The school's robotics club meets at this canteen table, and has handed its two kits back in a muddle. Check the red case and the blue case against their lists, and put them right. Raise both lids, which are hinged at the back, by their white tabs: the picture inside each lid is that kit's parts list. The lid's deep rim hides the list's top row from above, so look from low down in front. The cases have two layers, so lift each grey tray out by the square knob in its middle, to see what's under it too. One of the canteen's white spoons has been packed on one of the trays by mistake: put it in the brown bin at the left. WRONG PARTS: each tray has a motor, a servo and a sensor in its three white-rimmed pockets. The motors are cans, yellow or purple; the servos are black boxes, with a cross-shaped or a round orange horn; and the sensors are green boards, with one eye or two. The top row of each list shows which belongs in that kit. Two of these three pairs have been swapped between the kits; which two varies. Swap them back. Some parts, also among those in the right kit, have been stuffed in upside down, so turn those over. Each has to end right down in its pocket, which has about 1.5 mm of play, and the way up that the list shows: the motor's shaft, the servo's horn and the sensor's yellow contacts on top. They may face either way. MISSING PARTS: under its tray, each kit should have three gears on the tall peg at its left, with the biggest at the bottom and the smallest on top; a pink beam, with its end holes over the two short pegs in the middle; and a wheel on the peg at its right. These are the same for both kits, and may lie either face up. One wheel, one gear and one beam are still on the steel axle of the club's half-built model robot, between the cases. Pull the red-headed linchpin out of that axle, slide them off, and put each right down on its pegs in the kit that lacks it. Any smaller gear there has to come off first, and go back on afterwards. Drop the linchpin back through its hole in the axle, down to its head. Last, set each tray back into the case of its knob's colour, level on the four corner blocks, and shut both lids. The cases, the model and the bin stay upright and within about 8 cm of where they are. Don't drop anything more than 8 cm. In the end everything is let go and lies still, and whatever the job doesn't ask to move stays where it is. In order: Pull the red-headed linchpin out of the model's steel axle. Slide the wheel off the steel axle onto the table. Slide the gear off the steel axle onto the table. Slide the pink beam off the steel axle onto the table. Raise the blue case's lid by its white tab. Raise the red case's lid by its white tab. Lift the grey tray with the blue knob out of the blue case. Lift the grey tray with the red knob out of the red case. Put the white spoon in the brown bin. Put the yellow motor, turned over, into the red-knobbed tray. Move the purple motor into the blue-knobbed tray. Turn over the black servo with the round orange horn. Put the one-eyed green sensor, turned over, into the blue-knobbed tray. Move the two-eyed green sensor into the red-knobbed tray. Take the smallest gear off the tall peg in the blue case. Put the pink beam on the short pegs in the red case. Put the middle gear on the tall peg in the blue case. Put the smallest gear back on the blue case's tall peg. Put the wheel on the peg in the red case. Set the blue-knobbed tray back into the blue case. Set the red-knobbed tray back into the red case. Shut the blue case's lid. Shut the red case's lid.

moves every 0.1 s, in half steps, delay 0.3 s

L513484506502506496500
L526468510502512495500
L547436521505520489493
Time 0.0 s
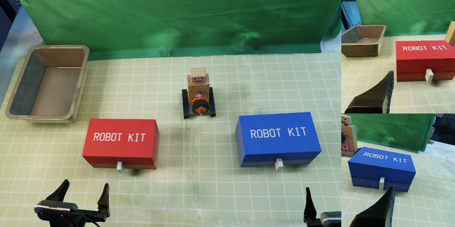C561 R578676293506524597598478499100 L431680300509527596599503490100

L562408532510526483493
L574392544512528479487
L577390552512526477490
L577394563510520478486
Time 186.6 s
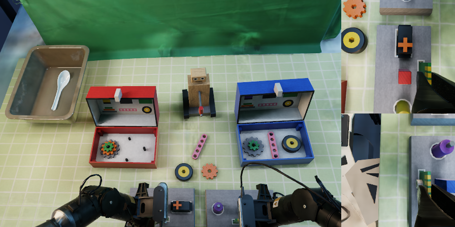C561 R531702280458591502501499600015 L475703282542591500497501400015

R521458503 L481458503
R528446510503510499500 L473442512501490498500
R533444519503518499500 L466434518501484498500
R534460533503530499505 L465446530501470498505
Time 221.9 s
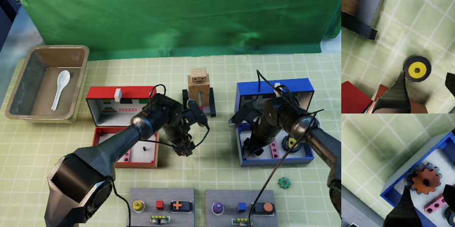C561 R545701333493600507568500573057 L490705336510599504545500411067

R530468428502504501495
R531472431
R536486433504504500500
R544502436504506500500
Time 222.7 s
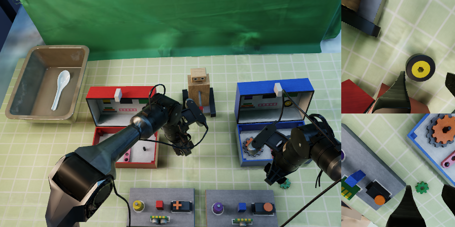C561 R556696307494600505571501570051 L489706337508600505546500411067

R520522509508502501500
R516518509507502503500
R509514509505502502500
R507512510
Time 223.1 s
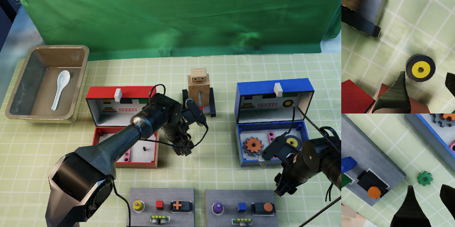C561 R560701305494600506572500570047 L489705337508600505546500411067

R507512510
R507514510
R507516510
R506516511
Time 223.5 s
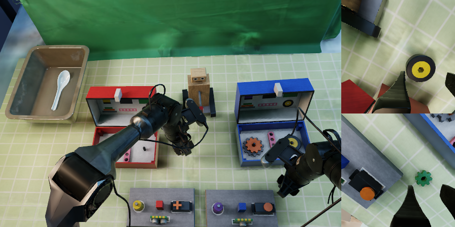C561 R562703305494600507572500569047 L489705337508600505546500411067

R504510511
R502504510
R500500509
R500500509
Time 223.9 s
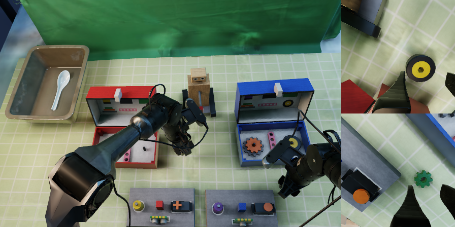C561 R563706306494600507572500569047 L489705337508600505546500411067

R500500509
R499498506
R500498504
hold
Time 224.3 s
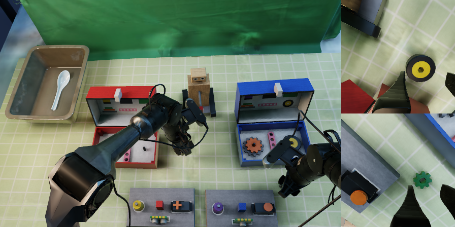C561 R563706306493599508572500569047 L489705337508600505546500411067

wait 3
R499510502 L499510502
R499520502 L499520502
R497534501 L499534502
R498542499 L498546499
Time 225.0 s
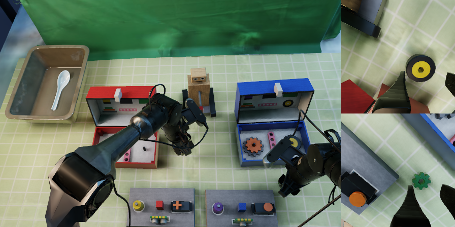C561 R563706307493599508572499569047 L489706337509600505546501411067

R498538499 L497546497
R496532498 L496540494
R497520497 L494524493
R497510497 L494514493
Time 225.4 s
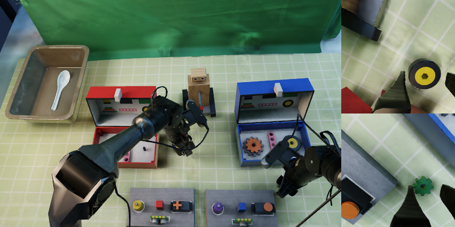C561 R563712307493599509573499569047 L490711338509599506546501411067

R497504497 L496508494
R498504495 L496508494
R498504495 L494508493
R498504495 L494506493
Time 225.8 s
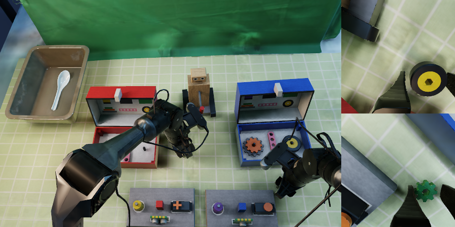C561 R563714308493599509573499568047 L490713338509599506547501411067

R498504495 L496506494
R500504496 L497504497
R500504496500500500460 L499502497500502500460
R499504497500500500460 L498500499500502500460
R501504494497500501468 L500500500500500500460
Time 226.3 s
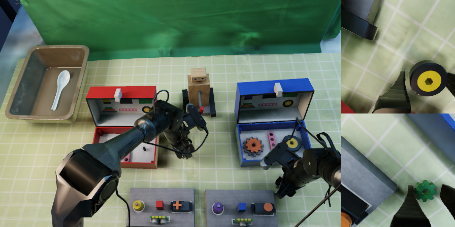C561 R563714308493599510573499568040 L489714338508600505546501411060

R499504493497500501469 L500500500500500500460
R499504493497500501469 L500500500500500500460
R501486494 L500480500
R502468495 L498462499
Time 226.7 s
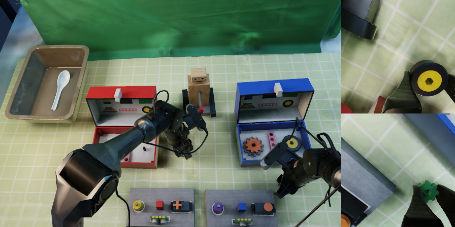C561 R563714308493599510572498569032 L489714338508600505546501411054

R495446491 L489438495503504499490
R487424494500500500490 L483416494508508497490
R470402508503498499490 L467394492514514493490
R455392517503496499490 L452384485517520492490
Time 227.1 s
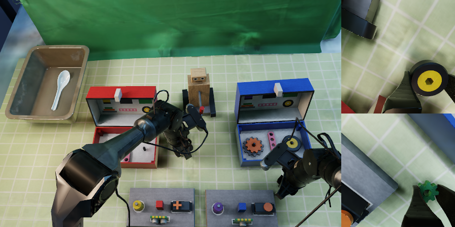C561 R563712306492599508572500569032 L489712337508600505546501411054

R453414541 L444396484518526495490
R459440558503496497490 L446410484517528497490
R465462563 L454428486514526498490
R473484571 L456454487507526499490
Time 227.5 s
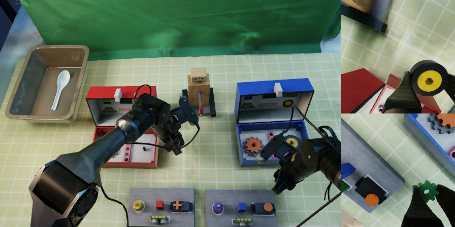C561 R556698309491599508571501571032 L482695337513598514537508407054

R477498575499498497490 L456474487504528502490
R480504574 L456486487500528504490
R484510576501496498490 L456512485493530506490
R485514577 L458534486488530508490
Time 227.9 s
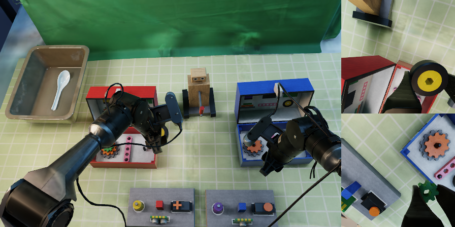C561 R550696321491599509570500572032 L474687336515597518522514404054

R488512565 L466538487486526507490
R490510542 L474546489484520506490
R493506521 L481546489484514506490
R492504512 L485542489485512504490
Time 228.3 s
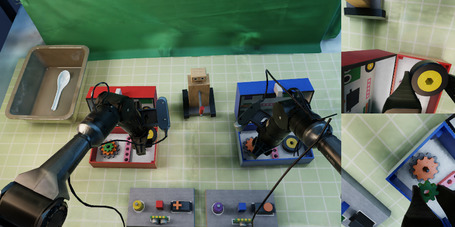C561 R546701332491599507569501572032 L466691336514598513505512401054

R494500513 L489536491488510503490
R494498513 L493530492488508503490
R497496512 L497518492491504500490
R498492510 L499514493
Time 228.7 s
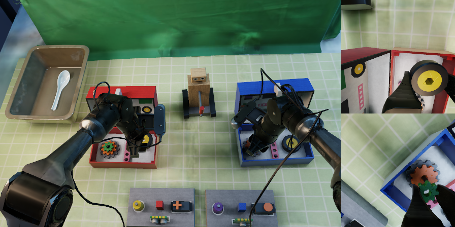C561 R546704333492600506568501573032 L463698335511599505498506400054

R500490509 L500512496
R501490507 L500514496
R501490507 L500518496
R501490507 L500518500
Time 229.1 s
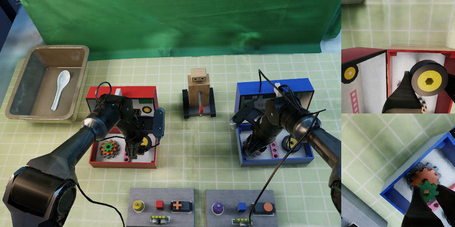C561 R545704334492599506568501573032 L461701335510600502495502400054

R501490507 L502514501
R501492507 L504506502
R501492507 L504502500
R500492504 L505500498
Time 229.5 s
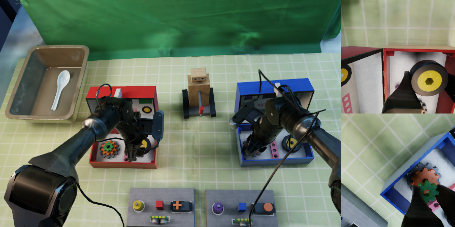C561 R545704334492599506569501573032 L461704334510600501495501400054

R500494504 L505500498
R499496502 L505500498
L504500500
hold
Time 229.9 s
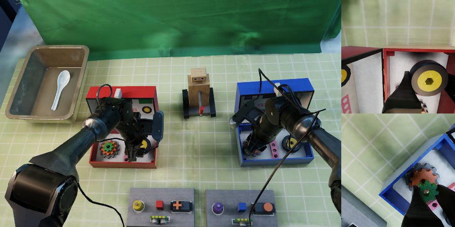C561 R545704335492599507569500573032 L461704334510600501495501400054

hold
hold
hold
R500500500 L500500500
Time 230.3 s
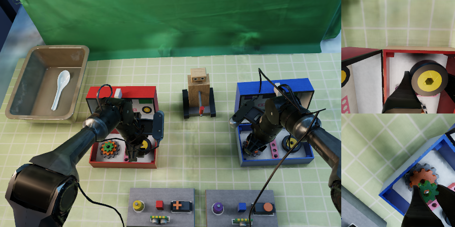C561 R545704335492599508569500573032 L461704334511599501496501400054

R499504502501500498490 L499502502501500498490
R499508502 L499506502
R499510502 L499510502
R499512502 L497512501
R500514500 L496512498
R501516498 L496510498
R502518496 L498510499
R502522496 L498510499
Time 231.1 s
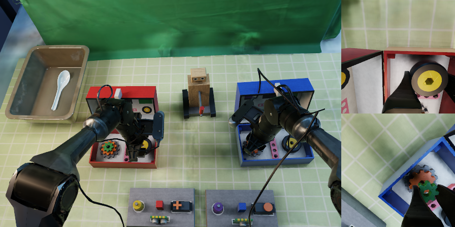C561 R545704335492599509568499573032 L461706334511599501496501400054

R502526496 L498510499
R502526495 L498512499
R501524492494500499490 L499512502
R501520492494500499490 L499510502
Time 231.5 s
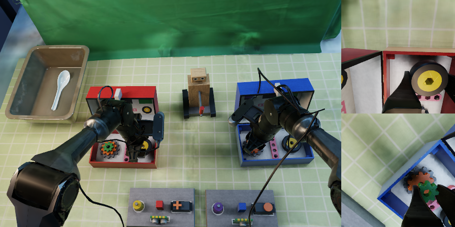C561 R545704336492599510569498573032 L461707334511599501496501400054

R503520493494500499490 L498506499
R501520492494500499490 L499504497
R501520492494500499490 L499504497
R501514492 L499502497
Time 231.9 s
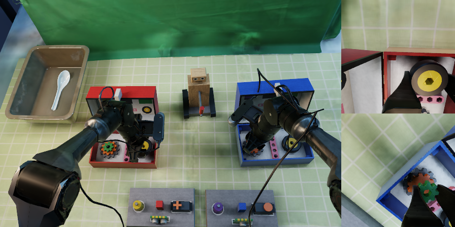C561 R544704336492599510569498573032 L461708335511599501496502400054

R501510494
R500504496
R499504497
R499504497
